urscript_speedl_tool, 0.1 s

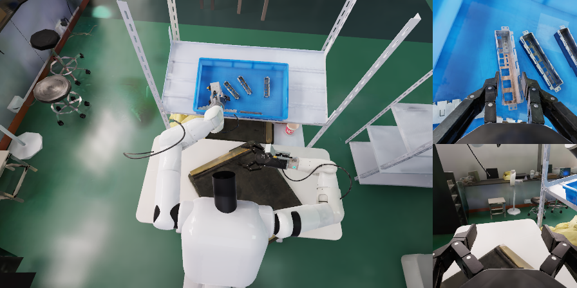R 138 1059 513, -97 12 22, 22 4 97, 96. L 51 1065 893, 10 58 80, 97 -23 4, 35. Camera 1423, 2 88 48, 100 -2 0

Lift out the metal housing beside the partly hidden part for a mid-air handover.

speedl(in_tool([0.000, 0.000, 0.000, 0.00, 0.00, 0.00]), a=5) # right
rq_move(0) # right
speedl(in_tool([0.062, 0.039, -0.122, -0.07, -0.14, -0.05]), a=5) # left
rq_move(255) # left
